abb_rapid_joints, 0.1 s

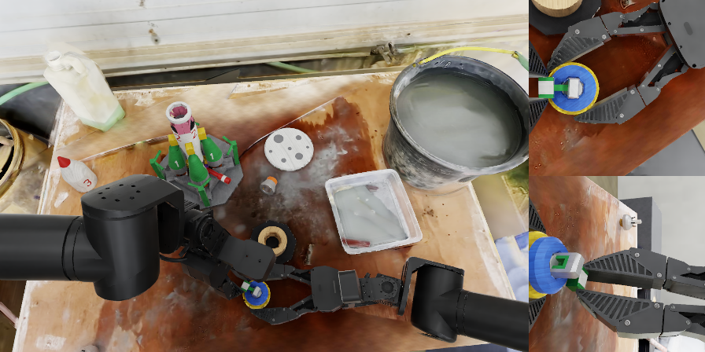R joints -28 -60 85 -104 -32 -26 23, 246 7 22, 3 96 -27, 100 -3 1, 55. L joints -87 43 -100 -135 27 57 -53, 266 37 72, -13 -22 -97, -86 50 0, 19. Camera 155 -5 761, 44 -3 -90, -7 -100 0
T_ROB_R: MoveAbsJ [-28.4,-60.3,84.8,-104.5,-31.8,-25.8,23.0], vmax, fine, tool0;
T_ROB_R: g_MoveTo 54.7;
T_ROB_L: MoveAbsJ [-87.4,43.3,-99.7,-135.2,27.4,56.5,-52.9], vmax, fine, tool0;
T_ROB_L: g_MoveTo 18.5;

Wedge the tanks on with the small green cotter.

T_ROB_R: MoveAbsJ [-28.4,-60.1,84.8,-104.5,-31.8,-25.7,23.0], vmax, fine, tool0;
T_ROB_R: g_MoveTo 13.3;
T_ROB_L: MoveAbsJ [-86.8,42.2,-99.3,-135.5,27.8,56.9,-52.1], vmax, fine, tool0;
T_ROB_L: g_MoveTo 0.5;
